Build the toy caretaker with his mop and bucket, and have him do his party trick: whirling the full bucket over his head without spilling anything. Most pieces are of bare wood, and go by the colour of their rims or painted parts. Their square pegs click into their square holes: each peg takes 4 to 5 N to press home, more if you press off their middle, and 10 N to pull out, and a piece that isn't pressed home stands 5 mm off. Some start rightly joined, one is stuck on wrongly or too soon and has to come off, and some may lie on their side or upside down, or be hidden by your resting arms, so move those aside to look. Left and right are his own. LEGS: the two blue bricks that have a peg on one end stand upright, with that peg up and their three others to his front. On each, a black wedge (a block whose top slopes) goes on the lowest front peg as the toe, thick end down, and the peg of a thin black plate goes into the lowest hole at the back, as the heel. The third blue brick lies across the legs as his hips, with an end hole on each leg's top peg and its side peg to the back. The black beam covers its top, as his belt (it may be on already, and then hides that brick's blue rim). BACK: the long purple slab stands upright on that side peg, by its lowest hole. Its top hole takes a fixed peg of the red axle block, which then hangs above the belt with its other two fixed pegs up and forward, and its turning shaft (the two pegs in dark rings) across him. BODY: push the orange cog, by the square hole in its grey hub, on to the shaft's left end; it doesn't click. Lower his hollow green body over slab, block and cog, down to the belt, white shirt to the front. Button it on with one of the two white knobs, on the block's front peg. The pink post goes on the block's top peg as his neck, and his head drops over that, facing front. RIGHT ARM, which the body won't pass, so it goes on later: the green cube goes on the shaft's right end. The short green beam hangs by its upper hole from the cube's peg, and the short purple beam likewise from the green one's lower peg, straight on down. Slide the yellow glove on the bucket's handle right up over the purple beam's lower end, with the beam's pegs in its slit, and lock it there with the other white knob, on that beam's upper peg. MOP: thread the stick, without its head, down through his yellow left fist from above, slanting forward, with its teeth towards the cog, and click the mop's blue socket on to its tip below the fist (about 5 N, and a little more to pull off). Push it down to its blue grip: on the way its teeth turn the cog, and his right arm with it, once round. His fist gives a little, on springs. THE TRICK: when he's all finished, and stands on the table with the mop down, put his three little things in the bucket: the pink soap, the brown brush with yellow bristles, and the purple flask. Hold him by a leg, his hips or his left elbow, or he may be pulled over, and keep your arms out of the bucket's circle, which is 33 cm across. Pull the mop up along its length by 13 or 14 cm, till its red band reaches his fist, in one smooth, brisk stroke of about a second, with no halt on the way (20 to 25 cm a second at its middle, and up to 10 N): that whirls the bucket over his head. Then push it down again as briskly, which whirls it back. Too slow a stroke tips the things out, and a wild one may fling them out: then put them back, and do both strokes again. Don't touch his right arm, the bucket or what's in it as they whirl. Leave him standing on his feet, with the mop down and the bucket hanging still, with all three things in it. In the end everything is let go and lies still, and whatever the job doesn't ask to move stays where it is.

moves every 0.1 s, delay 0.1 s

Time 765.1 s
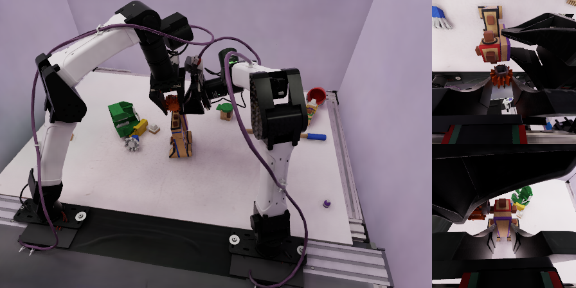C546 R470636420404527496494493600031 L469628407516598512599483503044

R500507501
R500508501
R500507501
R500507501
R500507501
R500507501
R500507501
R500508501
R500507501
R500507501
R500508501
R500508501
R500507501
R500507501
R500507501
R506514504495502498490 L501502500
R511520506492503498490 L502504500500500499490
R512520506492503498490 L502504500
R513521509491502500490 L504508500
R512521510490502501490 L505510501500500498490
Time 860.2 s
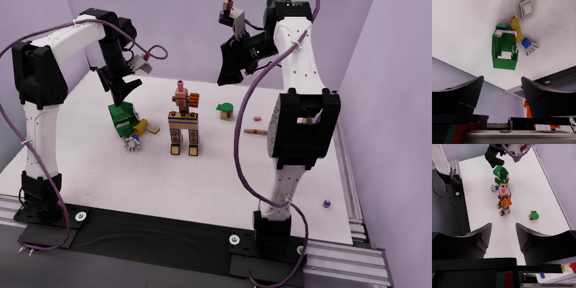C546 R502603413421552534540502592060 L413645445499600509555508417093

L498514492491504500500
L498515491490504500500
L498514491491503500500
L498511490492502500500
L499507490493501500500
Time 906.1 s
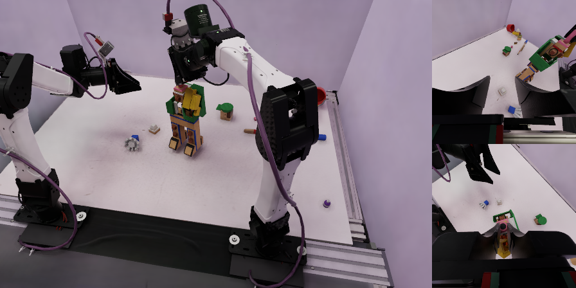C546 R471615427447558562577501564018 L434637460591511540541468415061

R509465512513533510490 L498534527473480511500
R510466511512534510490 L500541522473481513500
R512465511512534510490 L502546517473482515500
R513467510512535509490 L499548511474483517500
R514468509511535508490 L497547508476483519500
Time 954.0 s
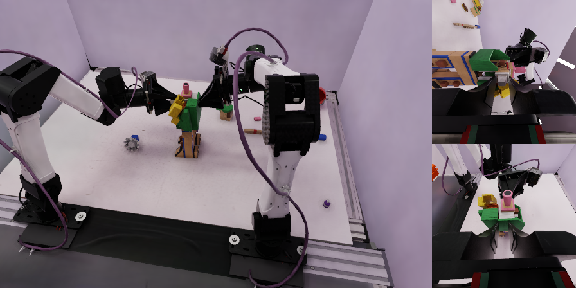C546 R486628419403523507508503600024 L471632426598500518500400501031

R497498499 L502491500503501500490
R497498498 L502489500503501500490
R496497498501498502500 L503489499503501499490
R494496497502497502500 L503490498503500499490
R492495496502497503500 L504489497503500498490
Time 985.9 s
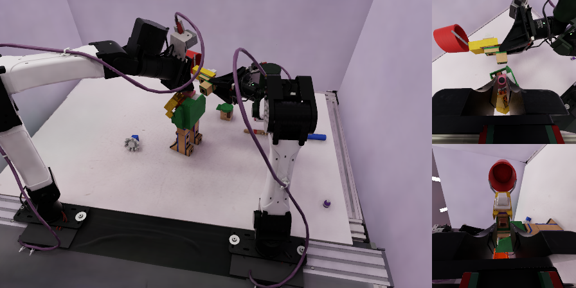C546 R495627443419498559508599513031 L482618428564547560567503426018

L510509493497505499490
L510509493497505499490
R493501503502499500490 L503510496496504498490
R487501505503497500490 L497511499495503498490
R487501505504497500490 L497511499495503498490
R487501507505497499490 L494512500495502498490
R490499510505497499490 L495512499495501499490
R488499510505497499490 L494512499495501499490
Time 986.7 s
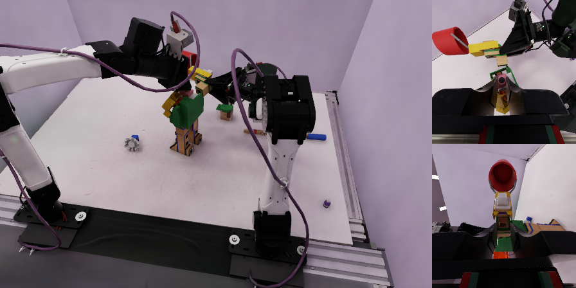C546 R492628443418498557507599514031 L480618429565546560568500426018

R488499510505497499490 L494513499495501500490
R490500506505497500490 L495513498496501500490
R493500504505499500490 L497512497496501501490
R496498504505500500490 L499512497496501502490
R497498503504500500490 L500512496496502502490
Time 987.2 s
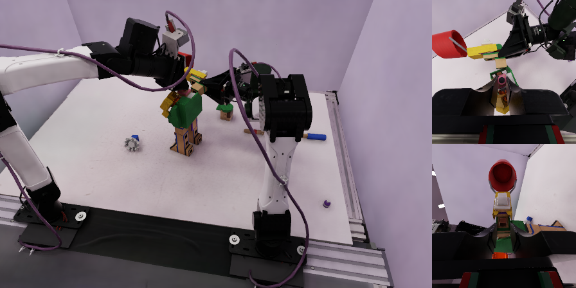C546 R488628443416497554507598516031 L478619430566545560568498427018

R497499501504500500490 L500512496496502502490
R498500502503500500490 L500512496497502502490
R498500502503500500490 L500512496497502502490
R499501502 L500512496496502502490
R500501502 L500512496496501502490
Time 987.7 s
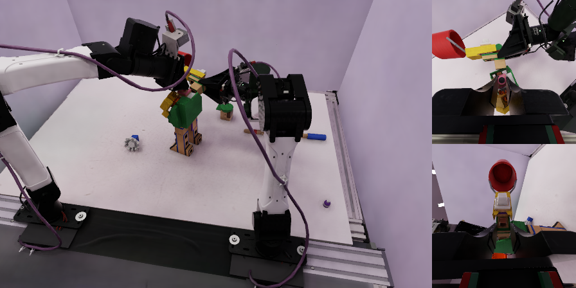C546 R487628443416497554507598517031 L478619430566545560568498427018

R500501502 L500512496497502502490
R500501502 L500512496497502502490
R500501502 L500512496496502502490
R500501502 L500512496496502502490
R500502502 L500512496497502502490
R500503502 L500512496497502502490
R500504502 L500512496497502502490
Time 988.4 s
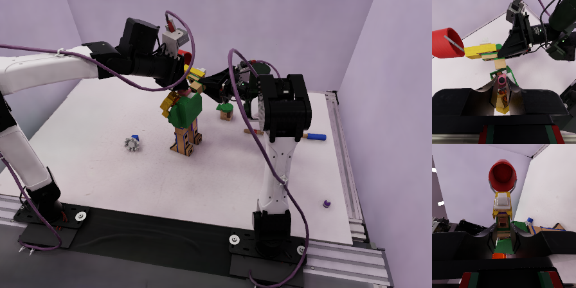C546 R487627443416495554507598520031 L478619430566545560568498427018

R500504502 L500512496496502502490
R500504502 L500512496496502502490
R500503502 L500512496497502502490
R500502502 L500512496497502502490
R500502501 L500512496497502502490
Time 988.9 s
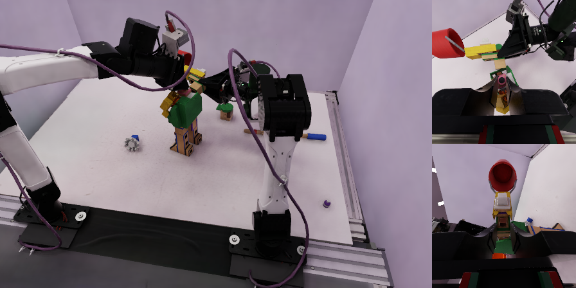C546 R487628443416495554507598519031 L478619430566545560568498427018

L500512496497502502490
L500512496497502502490
L500512496496502502490
R497500500 L500512496497502502490
R495499499501500500490 L500512496497502502490
R494499498 L500512496497502502490
R494500496 L500512496497502502490
R496501496 L500512496496502502490
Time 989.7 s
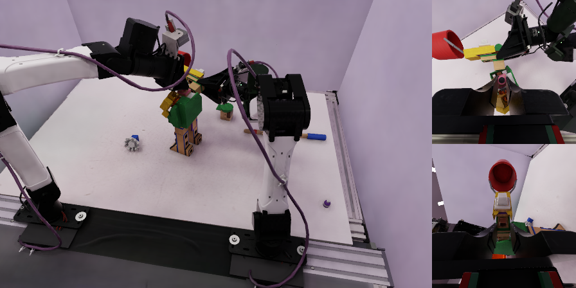C546 R485628443416495554507598520031 L478619430566545560568498427018

R498502495 L500512496496502502490
R498501495 L500512496497502502490
R497499494501499500490 L500512496497502502490
R498498495 L500512496497502502490
R498497496 L500512496497502502490
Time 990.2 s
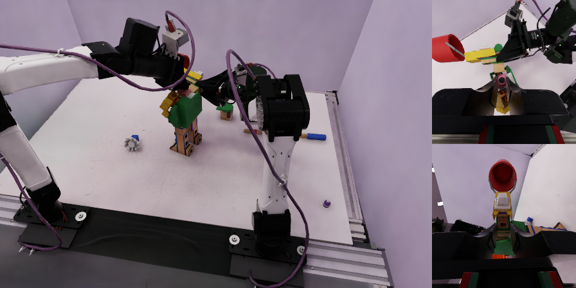C546 R484629442416495554507598519031 L478619430566545560568498427018

R499497496 L500512496497502502490
R499498496 L500512496497502502490
R499498496 L500512496497502502490
R499498496 L500512496497502502490
R499498496 L500512496497502502490
R499498496 L500512496497502502490
R499498496 L500512496497502502490
R499498496 L500512496497502502490
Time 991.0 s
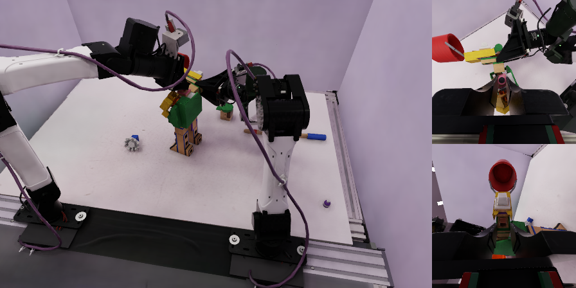C546 R485629442416495554507598520031 L478619430566545560568498427018

R499498497 L500512496497502502490
R499497497 L500512496497502502490
R499497497 L500512496497502502490
R499497498 L500512496497502502490
R499497498 L500512496497502502490
R499497498 L500512496497502502490
R499497498 L500512496497502502490
R499498498 L500512496497502502490
R499497498 L500512496497502502490
R499498498 L500512496497502502490
R499498498 L500512496497502502490
R499497498 L500512496497502502490
R499498498 L500512496497502502490
R499498498 L500512496497502502490
R499497498 L500512496497502502490
R499496497 L500512496497502502490
R498495497499499500490 L500512496497502502490
R497496496 L500512496497502502490
R495497495499498499490 L500512496497502502490
R495497495 L500512496497502502490
R496498495 L500512496497502502490
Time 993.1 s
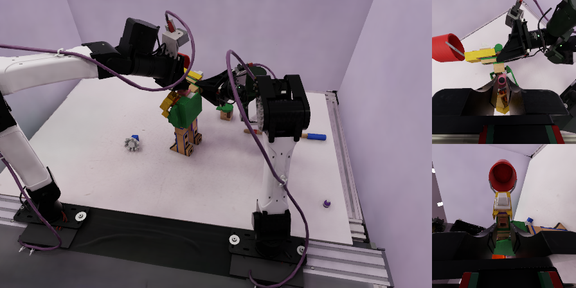C546 R485629442417496555507598519031 L478619430566546560568498427018

R496498495 L500512496497502502490
R495498495 L500512496497502502490
R496498495 L500512496497502502490
R496498495 L500512496497502502490
R496498495 L500512496497502502490
R495498495 L500512496497502502490
R495498495 L500512496497502502490
R496498495 L500512496497502502490
R496498495 L500512496497502502490
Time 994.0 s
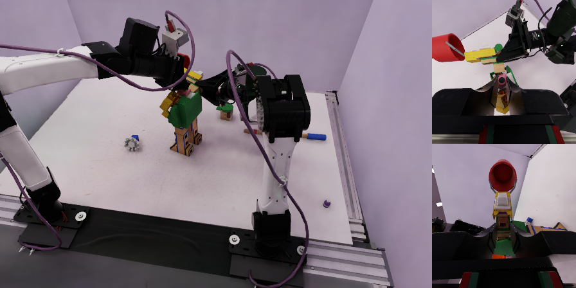C546 R485629442417496555508598519031 L478619430566546560568498427018

R496498495 L500512496497502502490
R496498495 L500512496497502502490
R496498495 L500512496497502502490
R496498495 L500512496497502502490
R496498496 L500512496497502502490
R496498496 L501512496497502502490
R496498498 L501512496497502502490
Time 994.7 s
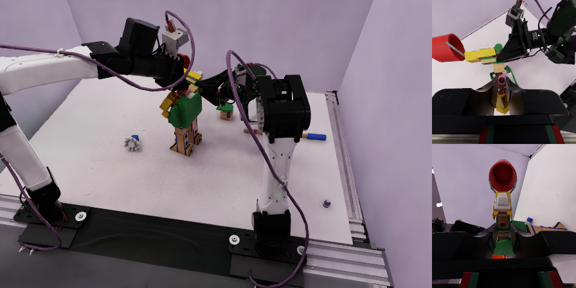C546 R485629442417497555508598518031 L478619430566546560568498427018

R496499499 L501512496497502502490
R495501500 L501512496497502502490
R494502501 L501512496497502502490
R494504501500498501490 L501512496497502502490
R494505502 L501512496497502502490
R494505502 L501512496497502502490
R494505502 L501512496497502502490
R495505501 L501512497497502502490
R496505501 L501512497497502502490
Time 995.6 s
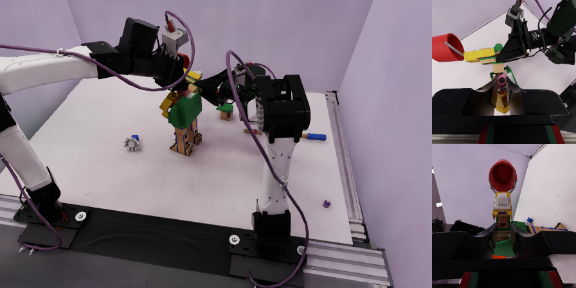C546 R484629442417496555508598519031 L478619430566546560568498427018

R496506501 L501512496497502502490
R496506501 L501512496497502502490
R496506501 L501512496497502502490
R496506501 L501512497497502502490
R496506501 L501512496497502502490
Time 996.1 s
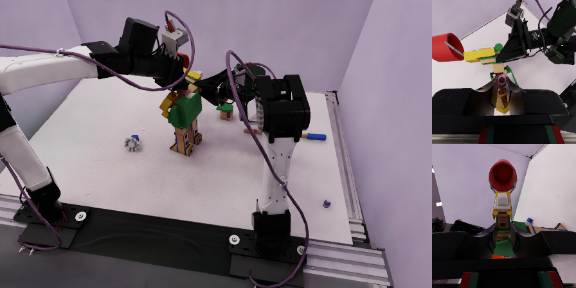C546 R484629442417496555508598520031 L478619430566546560568498427018

R497506501 L502512496497502502490
R497505501 L502512496497502502490
R497505501 L502512496497502502490
R498505501 L503512496497502501490
R498505501 L503512496497502501490
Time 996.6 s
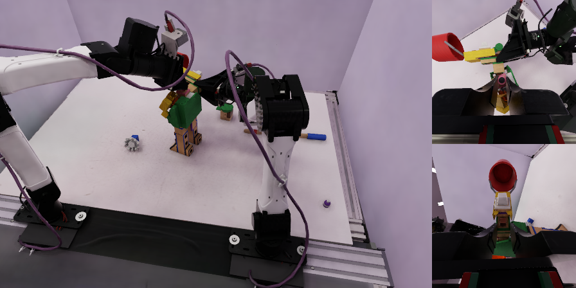C546 R484629442417494555506598519031 L477619430565546560569498427018

R498506501498499498490 L503512496497502501490
R499507501 L503512496497502501490
R500508501497500498490 L503512496497502502490
R500510501497500498490 L503512496497502502490
R501511502497500498490 L503512496497502501490
R501512502496500498490 L503512496497502502490
R501512502496500498490 L503512496497502501490
R501512502496500498490 L503512496497502501490
R501512502496500498490 L503512496497502501490
R501512502496500498490 L503512496497502502490
R501511502497500498490 L503512496497502502490
R501511502497500498490 L503512496497502501490
R501511502497500498490 L503512496497502501490
R501511502497500498490 L503512496497502502490
R502512503496501496490 L503512496497502501490
R502513503495501495490 L503511496497502501490
R503514504494502493490 L503512496497502501490
R504515505494503492490 L503512495497502501490
R505515505494504491490 L503511496497502501490
R507516506494505490490 L503512495497502502490
R507516506494505491490 L503512496497502502490
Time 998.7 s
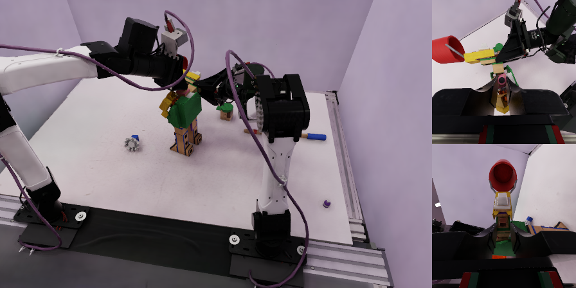C546 R483630442416499554509598516031 L477619430565546560569498427018

R507516506495505493490 L503512495497502501490
R507516506496505494490 L503511496497502501490
R507516506497505495490 L503512495497502502490
R507515506497505495490 L503512495497502502490
R507515506497505495490 L503511495497502501490
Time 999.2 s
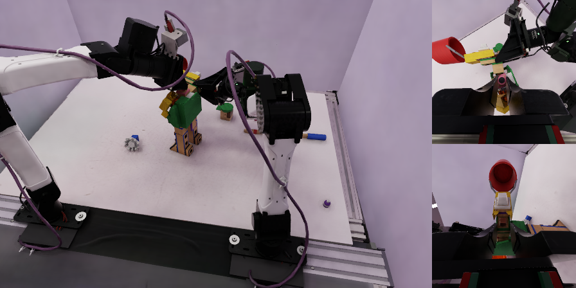C546 R483630442416502554512598515031 L477619430565546560569498427018

R507515506497505495490 L503512496497502501490
R507515506497505495490 L503511496497502501490
R504514505498503498490 L503512495497502502490
R502512503498500501490 L503512495497502502490
R502512503 L503511496497502501490
R499511502499498503490 L503511496497502501490
R497509501499496505490 L504511495497503501490
R498509500499497505490 L504512495497503501490
R497509500495495504490 L504512495497503501490
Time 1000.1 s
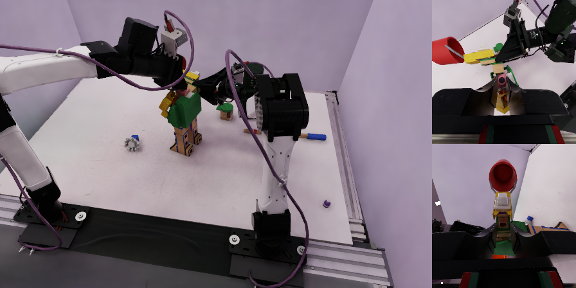C546 R482630443414497551506598517031 L477619430565546561569498428018

R497510500493493503490 L505511495497503501490
R496510499490490503490 L505511495497503501490
R495509498489488503490 L505512495497503501490
R496509498491491502490 L505511495497503501490
R498508498494495501490 L505511495497503501490
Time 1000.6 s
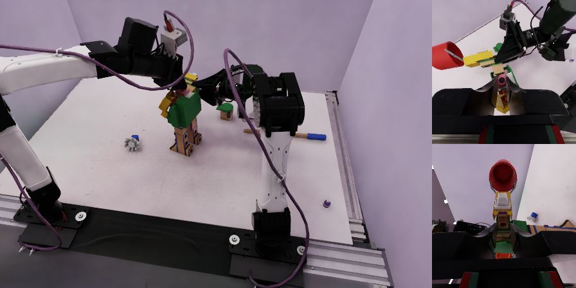C546 R481631443410496544501599511031 L477619430565546561569498428018

R499506498496497500490 L505512495497503501490
R500506499 L505512495497503501490
R500506499 L505511495497503501490
R500506499 L505511495497503501490
R500506499 L505511495497503501490
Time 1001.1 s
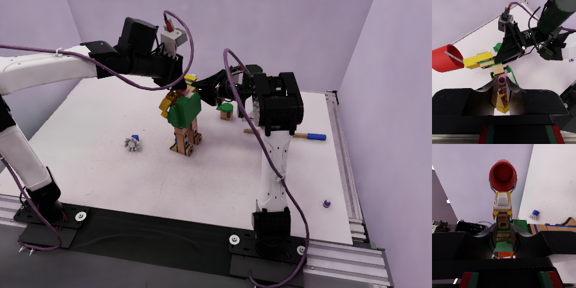C546 R481631442409496541499600508031 L477619430565546561569498428018

R500506499 L505511495497503501490
R498505500496496500490 L505511495497503501490
R496505500494494501490 L505511495497503501490
R496505499493492502490 L505511495497503501490
R496505498493493502490 L505511495497503501490
R497504498495495501490 L505511495497503501490
R497503498497497500490 L505511495497503501490
R498503498 L505511495498503501490
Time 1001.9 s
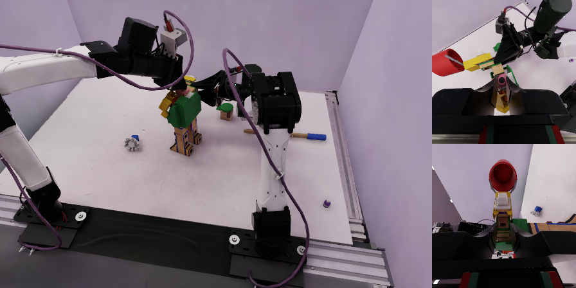C546 R480632442407496536496600501031 L477619430565546561569497428018

R498502498 L505511495498503502490
R498502498 L505511495498503502490
R498502498 L505511496498503502490
R498502498 L504511496498503502490
R498502498 L504511496498503502490
R498503498 L504511496498503502490
R498502499 L505511496498503502490
R498502499 L504511496498503502490
R498502499 L505511496498503502490
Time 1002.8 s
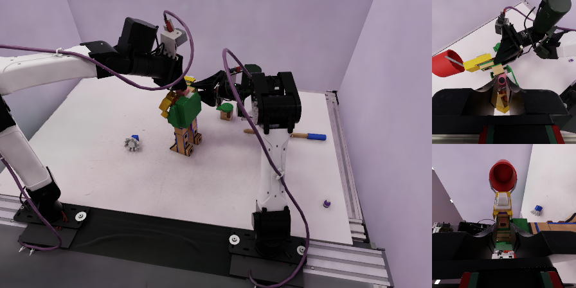C546 R480632442406496535496600501031 L477619430565546560569497428017

R499502499 L504511496498503502490
R499502499 L505511496498503502490
R496503495500497500490 L505509499499502501490
R494503491500495500490 L505506502500501500490
R493504488500493499490 L505504504501500499490
R493504487500493499490 L506502506
R492504485500492499490 L506501507502500498490
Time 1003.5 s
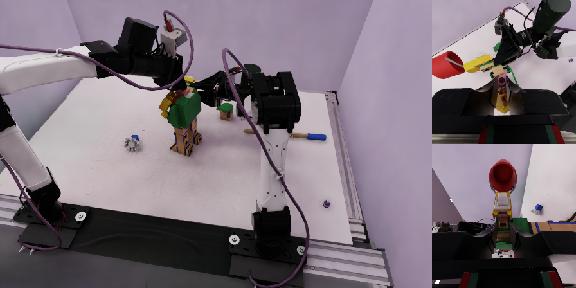C546 R479632442406496534496600501031 L477619430565546561569497428017

R490505483500490499490 L506499509503500498490
R489505480500489499490 L506498510504499497490
R488506478500488499490 L507496512505498497490
R488506478500488499490 L507496512504498497490
R488506478500488499490 L507496512504498497490
R488506478500488499490 L507496512504498497490
R488506478500488499490 L507496512504499497490
R488506478500488499490 L507496512504499497490
R488506478500488499490 L507496512504499497490
R488506478500488499490 L507496512504498497490
R488506478500488499490 L507496512504498497490
R488506478500488499490 L507496512504498497490
R487507475499486499490 L506494515505498496490
R485508472499485498490 L506492517506497496490
R485508470499484498490 L506491518507497495490
R484509468499482498490 L506489520507496495490
R482510465499481498490 L506488522508495494490
R481510463499480498490 L506486523509495494490
R481510463499480498490 L506486523509495494490
R482510463499480498490 L506486523509495494490
R482511463499480498490 L506486523509495494490
R482511464499480498490 L506486523509495494490
R482510464499480498490 L506486523509495494490
R482510463499480498490 L506486523509495494490
R482510463499480498490 L507486523509495494490
R482511463499480498490 L506486523509495494490
R486508473499485498490 L506493516506497496490
R490505480499489499490 L506498509503499497490
R491505481499490499490 L506499508503500498490
R493503487500493499490 L506503504501501499490
R495502492500495500490 L506506500500502500490
R497501495500497500490 L506509497498503500490
R498500498500499500490 L506511495498503501490
R499500498 L506511495497503501490
R500500501500500500490 L505512494497504502490
R501499504500502500490 L505514493497504502490
R503499506500503500490 L505514491496504502490
R504499509500505500490 L505516490496505503490
R504499509500505501490 L504516490495504503490
R504499509500505501490 L504516491495504503490
R504499509500505500490 L503516491496504503490
R504499509500505500490 L503515492496504503490
R504499509500505500490 L503516492496504503490
R504499509500505500490 L503516492495504503490
R504499509500505501490 L503515492496504503490
R504499509500505501490 L503516492496504503490
R504499509500505500490 L504516491495504503490
R507499512500507501490 L503516491495504503490
R510499515500508501490 L503517490495504503490
R511498518500510501490 L503517490495505503490
R511498517500510501490 L503517490495505503490
R513498520500511501490 L503518489495505503490
R515498522500512501490 L503518489494505504490
R517498524500514501490 L503518488494505504490
R518498525500514501490 L503518488494505504490
R518498525500514501490 L503518488494505504490
R518498525500514501490 L503518488494505503490
R518498525500514501490 L503518488494505503490
R518498525500514501490 L503518488494505503490
R518498525500514501490 L503519488494505504490
R516498524500513501490 L503519488494505504490
R515498523500513501490 L503519488494505504490
R515498523500513501490 L503519488494505504490
R515498523499513501490 L503518488494505504490
R515498522500513501490 L503519488494505504490
R511498517500510501490 L503516491495504503490
R508499512500508501490 L504514494496504502490
R506499509500506501490 L504513495497503502490
R504499506500505500490 L504512496497503502490
R504499505500504500490 L505511496498503501490
R502500502499503498490 L504511497498503501490
R501500500498502496490 L505511496498503501490
R499500497497501494490 L505511496498503501490
R500501498495501488490 L506511495498503501490
R501501498493502482490 L505511495498503501490
R502502498490503477490 L505511495498503501490
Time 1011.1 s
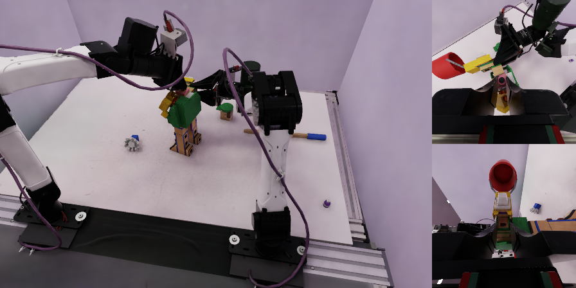C546 R479632442406503533502600497031 L477619430565546561569497428017

R503502498489504474490 L505511496498503501490
R503502497489504472490 L505511496498503502490
R504502497489505471490 L505511496497503502490
R504502496489505470490 L505511495497504502490
R505503496489505470490 L505511495497504502490
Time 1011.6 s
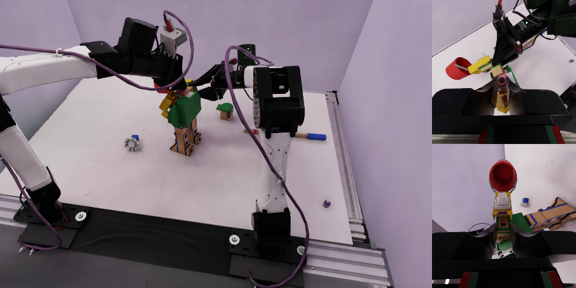C546 R479632442411536530532593484031 L477619431564546561570497428017

R504503497489504471490 L505511494497504502490
R504504496489504472490 L506511494497504502490
R505504496489503475490 L506511494497504502490
R505504496490503477490 L506511494497504502490
R504503496492503482490 L505511495497504502490
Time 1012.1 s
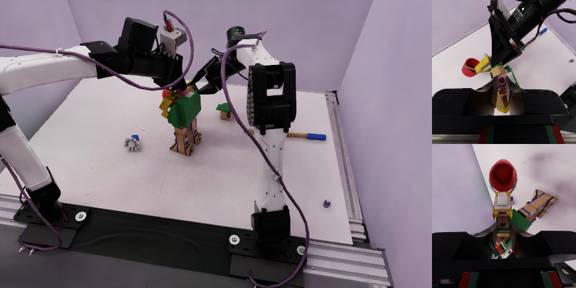C546 R480633442428565524559576472031 L477619431564546561570497428017

R504503496494503485490 L505511495497504502490
R504503497497502490490 L505511494497504502490
R504502497498502494490 L506511494498504502490
R503502497499501496490 L506511494498504502490
R503502497499501497490 L505511495498503502490
